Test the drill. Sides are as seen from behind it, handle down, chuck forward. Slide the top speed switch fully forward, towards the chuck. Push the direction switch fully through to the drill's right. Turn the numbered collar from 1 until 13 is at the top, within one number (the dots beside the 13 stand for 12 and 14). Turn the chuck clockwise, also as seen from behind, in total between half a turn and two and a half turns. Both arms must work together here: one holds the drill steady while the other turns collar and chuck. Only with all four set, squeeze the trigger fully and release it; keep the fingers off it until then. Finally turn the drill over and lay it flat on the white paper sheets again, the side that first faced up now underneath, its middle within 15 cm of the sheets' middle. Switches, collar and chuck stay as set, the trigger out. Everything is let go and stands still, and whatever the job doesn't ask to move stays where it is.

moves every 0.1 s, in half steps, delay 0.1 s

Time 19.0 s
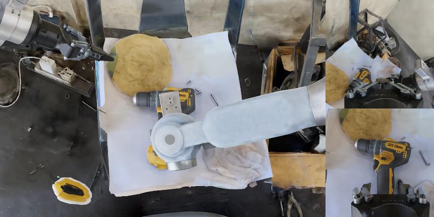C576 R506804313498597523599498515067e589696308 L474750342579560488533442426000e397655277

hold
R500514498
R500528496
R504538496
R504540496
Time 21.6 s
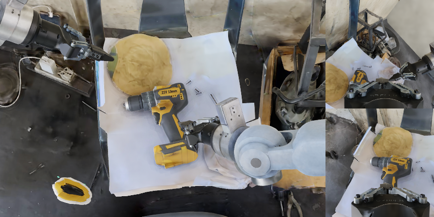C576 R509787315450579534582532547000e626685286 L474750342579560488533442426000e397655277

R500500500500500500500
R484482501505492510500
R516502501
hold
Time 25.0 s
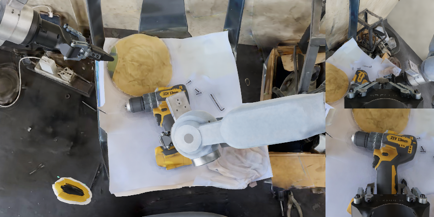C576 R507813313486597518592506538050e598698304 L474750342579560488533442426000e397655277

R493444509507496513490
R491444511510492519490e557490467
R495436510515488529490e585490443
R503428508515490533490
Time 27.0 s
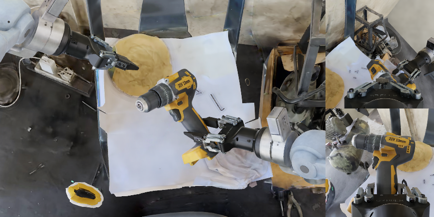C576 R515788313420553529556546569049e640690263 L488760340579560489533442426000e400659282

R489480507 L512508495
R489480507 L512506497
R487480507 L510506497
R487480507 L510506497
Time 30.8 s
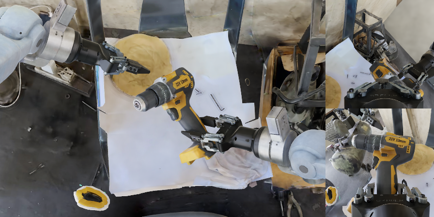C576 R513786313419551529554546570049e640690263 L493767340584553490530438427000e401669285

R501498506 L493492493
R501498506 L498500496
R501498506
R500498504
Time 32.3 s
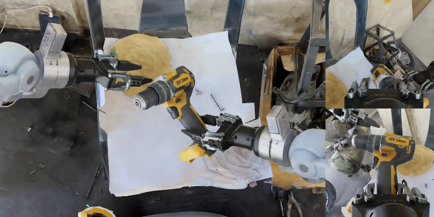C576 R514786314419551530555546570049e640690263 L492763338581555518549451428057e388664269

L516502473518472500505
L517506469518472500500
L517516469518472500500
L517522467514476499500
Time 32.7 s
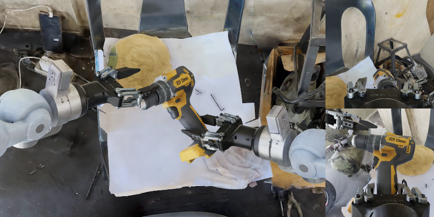C576 R514786314419551530555546570049e640690263 L493763335574551544565463434067e382667261

L512520473506486501500
L508516481
L507514491e500516502
L505516492e500516502
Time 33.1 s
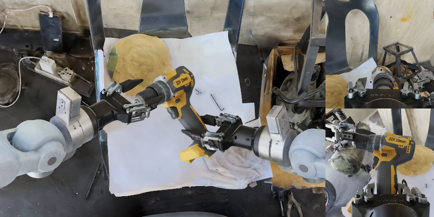C576 R514785314419551530555546570049e640690263 L495766331570549552570466438068e381670261

L501512494
L500510498
L500510498
L500512496
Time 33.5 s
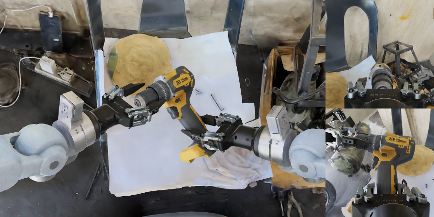C576 R514785314419551530555546570049e640690263 L496768330570549552570466438068e381672261

L500512496
L500508498500498500460
L498504502500498500460
L500502502500500500460
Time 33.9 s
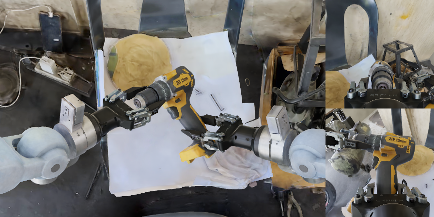C576 R514785314419551530555546570049e640690263 L496770329570549553571466438053e382673262

L500502502500500500460
L500500502500500500460
L498500502500500500460
L498500502530520521490
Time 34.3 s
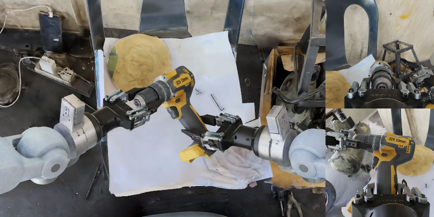C576 R514785314419551530555546570049e640690263 L496770329570549553571466438049e382673262

L500500502558540543490
L500502502566544550490
L498502502566544550490
L498500502566546550490
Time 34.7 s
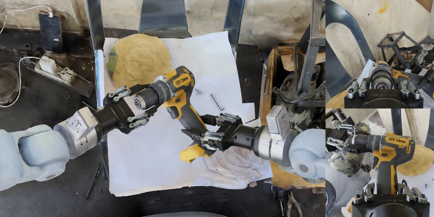C576 R514785314419551530555546570049e640690263 L497770329570548553552516416049e385669266

L498500502566546550490e517480518
L498502502566546550490e515482515
L498502502566546550490
L498502502566546550490
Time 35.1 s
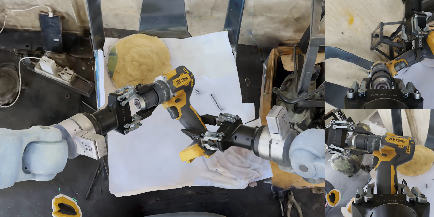C576 R514785314419551530555546570049e640690263 L497769329570548552507568427049e389664271

L498502502566546550490
L498502502566546550490
L498502502566546550490e539468532
L498502502566546550490e545468532
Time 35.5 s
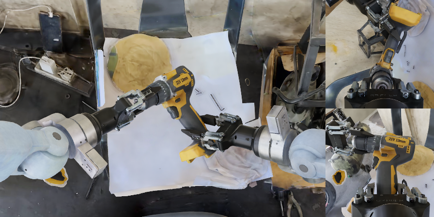C576 R514785314419551530555546570049e640690263 L497769328571548552459588474049e397657278

L498500504566546550490
L498500504568546550490
L500500504568546552490
L500500502540526530490e536482519
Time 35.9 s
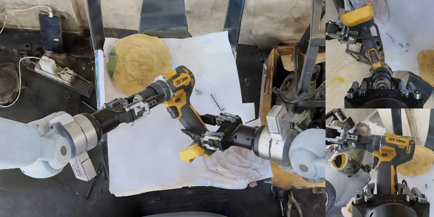C576 R514785314419551530555546570049e640690263 L497770328570548552431564534049e409650285

L498500502509508509490e492500495
hold
hold
hold
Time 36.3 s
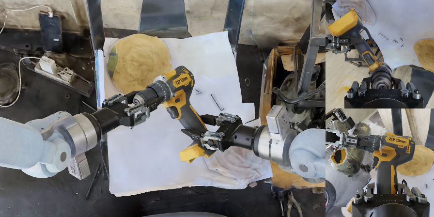C576 R513785314419551530555546570049e640690263 L497770328570549551429554545049e413648287

hold
hold
L500498502500498500514
L498498500500498500508
L490492495500500500506e458508474
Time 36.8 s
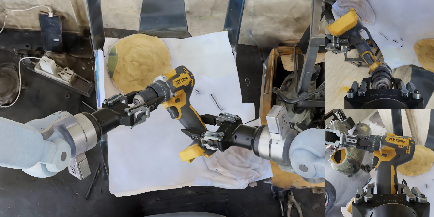C576 R513785314419551530555546570049e640690263 L497770328570549552429554545053e412648287

L487492487e445510465
L487490489
L497494490
L495498490e462516475
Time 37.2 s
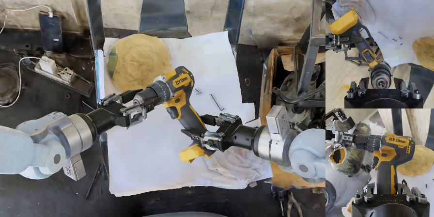C576 R513785314419551530555546570049e640690263 L495768328570549552429553545057e405649282

L495498490e451522466
L493496491
L497496488
L495498488e464516471
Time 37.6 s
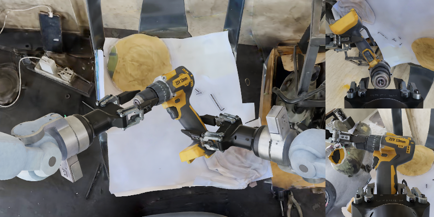C576 R513785314419551530555546570049e640690263 L493767327570549552429553545057e398651277

L497498488e457524466
L499498494500498498460
L505500494500500498460
L503504494498500498460
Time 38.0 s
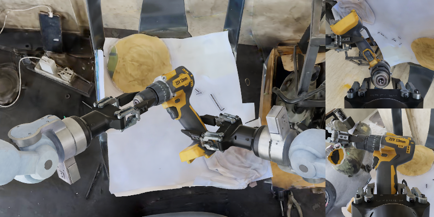C576 R513785314419551530555546570050e640690263 L492766326570549552429553546043e393653272

L501504494498500500460
L501504494498500500460
L500504496498500500460
L500504496466478475490
L501504494434456452490
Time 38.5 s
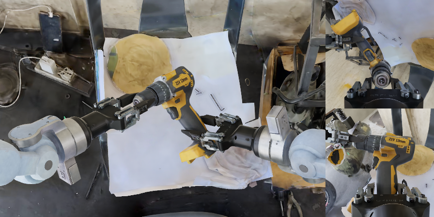C576 R514785314419551530555546570050e640690263 L492766326570549552429558540041e392654271

L503502494425448443490
L503502494425448443490
L505500494425448443490
L505498494425448441490e468550455
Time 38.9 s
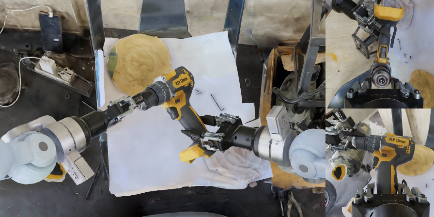C576 R513785314419551530554546570050e640690263 L492766326570549552457587476041e382664261

L507498495427448441490e473546459
L507498495427448441490
L508496497427448441490
L508494497427448441490
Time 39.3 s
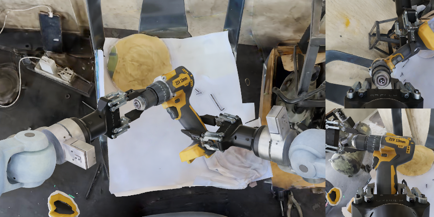C576 R513785314419551530555546570049e640690263 L491767326569549553512564424041e378672254

L506492499427450441490
L506492499427450441490
L506492501429448443490
R502504498 L504494500429448443490
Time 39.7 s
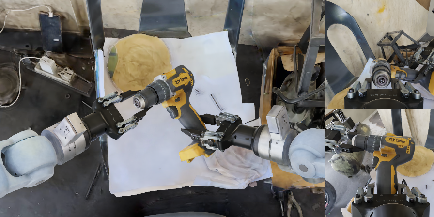C576 R513785314419550530555546570049e640690263 L491768326570549552560501420041e376676250

R502502498 L504494502429448443490
L502494504427448443490
R502502496 L502494504427446443490
R500504496 L500496504429446445490
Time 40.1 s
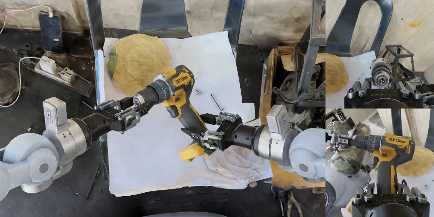C576 R513785315419550530555546570049e640690263 L492767325570549552570438465041e375679248

R500504496 L498498504460470470490
R500504496 L495500506491492493490
R500504496 L495500506
R500504496 L495500506
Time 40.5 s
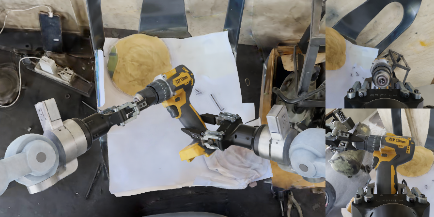C576 R513785315419550530555546570049e640690263 L492767325570549552560421494041e374681246

R500504496 L495500506
R500502496 L495500506
R500502496 L496500504
R500502496 L496498504
R500502496 L496498504502498500534
R502502496 L494496503502498500534
R498494496502498504490 L504494472508500497530
R490476505507498511490 L520492436513504493512
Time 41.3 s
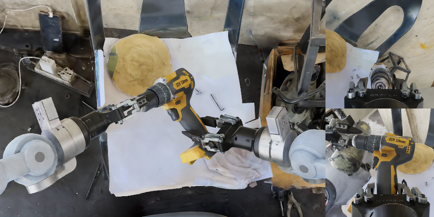C576 R514786313419551529554546570049e640690263 L491766326569548555560421493066e374681245

R491476509507498511490 L522502432505504494500e497494492
R489470507511496517490 L517488439513506491500e497492490
R483456507516494524490 L515468441529510487500
R480452504518492528490 L507478438529512487500
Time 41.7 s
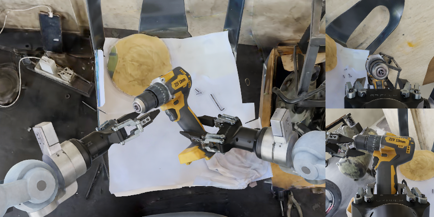C576 R512782312414541529547547575049e640691263 L494762316573536558555419480073e373681242

R480452504518492528490 L505484444527512486500
R481452508518494528490 L498486458529514489500e503502512
R481452508518494528490 L495490461529516491500e506500525
R481452506518492528490 L494490473529518493500
